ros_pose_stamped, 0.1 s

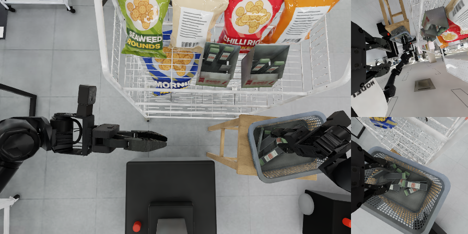R 284 -402 -53, 1 0 -100, -83 -56 -1, 36. L 293 23 194, -10 -100 1, -27 4 96, 43. Camera 300 6 697, 11 -3 -99, -2 -100 3
right_pose: {position: {x: 0.2845, y: -0.4018, z: -0.0533}, orientation: {x: -0.882, y: 0.470, z: -0.002, w: 0.003}}
right_gripper: {position: 0.0360}
left_pose: {position: {x: 0.2933, y: 0.0226, z: 0.1941}, orientation: {x: 0.690, y: -0.129, z: 0.063, w: 0.709}}
left_gripper: {position: 0.0426}

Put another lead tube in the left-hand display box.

right_pose: {position: {x: 0.2862, y: -0.3973, z: -0.0530}, orientation: {x: -0.895, y: 0.446, z: 0.011, w: 0.005}}
right_gripper: {position: 0.0264}
left_pose: {position: {x: 0.2934, y: 0.0226, z: 0.1942}, orientation: {x: 0.690, y: -0.128, z: 0.063, w: 0.709}}
left_gripper: {position: 0.0434}
